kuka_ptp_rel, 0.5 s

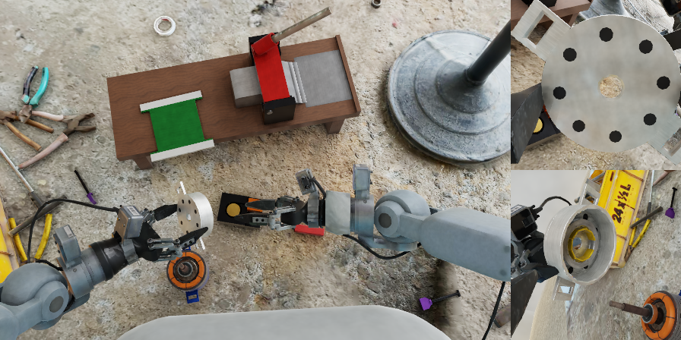R joints -29 39 -58 89 95 -5 -41, 312 24 264, 12 98 -17, 43 -20 -88, 101. L joints 66 -19 26 -105 -69 -16 25, 304 113 268, 45 -83 -33, -65 -56 51, 86. Camera 104 7 1197, 29 -2 -96, -5 -100 0

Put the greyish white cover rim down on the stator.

R: PTP_REL {A1 0.54, A2 -2.28, A3 -0.67, A4 5.15, A5 -18.14, A6 8.52, A7 5.53}
R: GRIP(101.4)
L: PTP_REL {A1 -0.88, A2 11.25, A3 -0.13, A4 -16.82, A5 3.81, A6 16.71, A7 -19.55}
L: GRIP(44.7)
